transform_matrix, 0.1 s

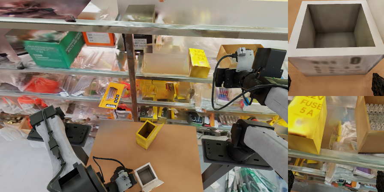R 265 -294 431, 83 15 -54, 17 -99 0, 94. L -76 30 76, 48 -71 -52, -84 -54 -2, 93. Camera -245 -33 851, 65 8 -76, 13 -99 0
right matrix: 0.528 0.171 0.832 0.265 0.090 -0.985 0.145 -0.294 0.845 -0.001 -0.535 0.431; gripper: 0.094
left matrix: 0.265 -0.838 0.476 -0.076 -0.443 -0.545 -0.712 0.030 0.857 -0.022 -0.516 0.076; gripper: 0.093

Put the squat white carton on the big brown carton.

right matrix: 0.529 0.171 0.831 0.265 0.091 -0.985 0.146 -0.294 0.844 -0.002 -0.537 0.430
left matrix: 0.269 -0.813 0.516 -0.085 -0.425 -0.581 -0.694 0.055 0.864 -0.033 -0.502 0.096; gripper: 0.094
